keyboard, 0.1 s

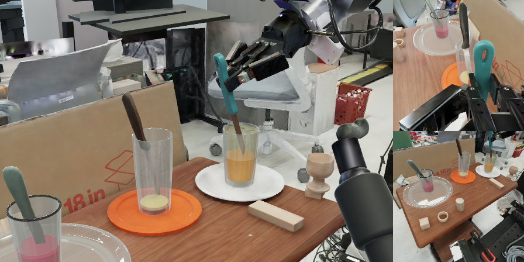R 53 233 871, -75 48 -46, -51 3 86, 21. Camera 434, 0 35 94, 100 0 0

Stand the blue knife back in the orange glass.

> f4 x21
